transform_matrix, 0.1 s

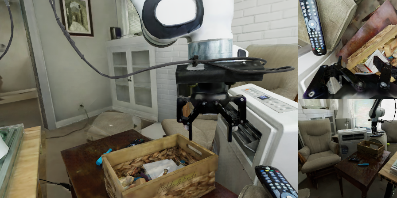R 492 -280 224, 0 -3 -100, -73 68 -2, 80. Camera 195 -559 425, 45 86 -24, 88 -48 -6
matrix: -0.684 -0.729 0.003 0.492 -0.729 0.684 -0.026 -0.280 0.017 -0.020 -1.000 0.224; gripper: 0.080

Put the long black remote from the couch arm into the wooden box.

matrix: -0.659 -0.752 0.001 0.505 -0.752 0.659 0.003 -0.314 -0.003 0.001 -1.000 0.218
